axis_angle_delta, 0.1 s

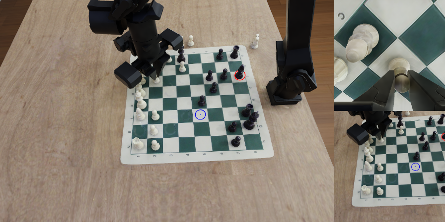R 330 -69 28, -3 1 -100, -71 -71 2, 8. Camera 271 289 475, 6 -48 -88, -100 2 -7

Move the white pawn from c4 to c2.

gripper: 3.2
